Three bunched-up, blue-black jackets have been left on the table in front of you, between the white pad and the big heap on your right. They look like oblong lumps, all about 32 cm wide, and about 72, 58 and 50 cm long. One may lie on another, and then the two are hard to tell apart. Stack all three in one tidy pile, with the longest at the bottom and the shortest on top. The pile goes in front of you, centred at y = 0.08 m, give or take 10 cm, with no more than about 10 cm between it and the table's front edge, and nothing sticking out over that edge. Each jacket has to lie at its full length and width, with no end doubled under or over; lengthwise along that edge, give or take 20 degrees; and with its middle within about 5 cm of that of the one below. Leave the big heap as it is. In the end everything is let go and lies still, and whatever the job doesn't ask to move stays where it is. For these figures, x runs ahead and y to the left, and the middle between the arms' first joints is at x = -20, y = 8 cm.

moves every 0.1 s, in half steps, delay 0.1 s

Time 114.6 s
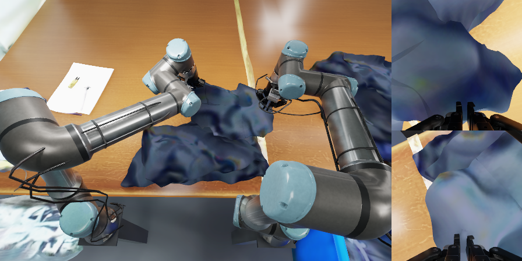C558 R586686395500600500411500545012 L503680425517592536409500541010

R470502459500502500490 L474498461
R470500457 L474498461
R470500457 L472498461
R470500457 L472496461
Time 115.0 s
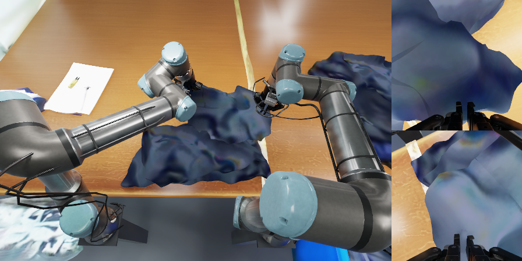C558 R582686390500600500411500545012 L500680420517592536409500542010

R470500457500502500490 L472496461502502500491
R470502459 L472496463
R470502459 L474496465
R470502459 L472498463
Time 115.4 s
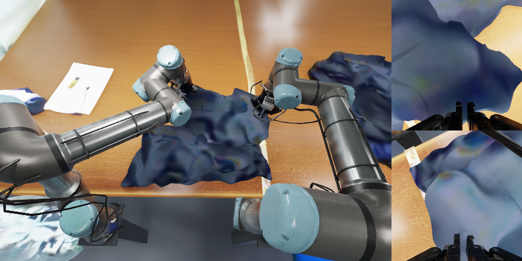C558 R579686386500600500411500546012 L497680416517591537409500542010

R470502457500502500490 L472498463500502500491
R470502457 L472498463
R470500457 L472498463
R470500457 L472498461
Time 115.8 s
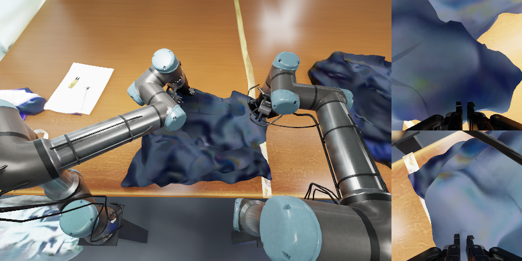C558 R575686381500600500411500546012 L494680412517591537410500543010

R470500457498502500490 L472498461500502500491
R472502459 L474498463
R472502459 L474498463
R472502459 L474498463500504500491
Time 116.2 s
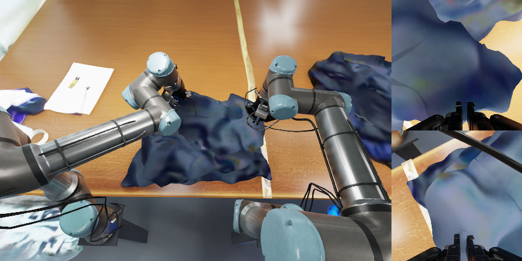C558 R572686376500600500412500547012 L490680407517592536410500543010

R470502457500502500490 L472498463
R470502457 L472498461
R470502457 L472498461
R470502457 L472498461
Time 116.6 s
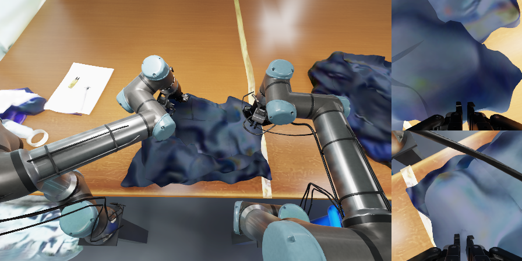C558 R568686372500600500412500547012 L487680403518592536410500544010

R470502457 L472498461
R472502459500502500490 L472498463
R472504459 L472502463
R472506459 L472504463500502500491
